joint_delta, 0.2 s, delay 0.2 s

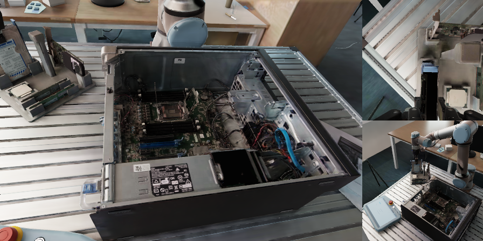R joints 2 -82 111 -119 -91 -42, 144 -500 143, 0 0 -100, 72 69 0, 25. Camera 766 -171 493, -63 22 -75, 19 97 13

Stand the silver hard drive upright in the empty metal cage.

R500468452580500500475
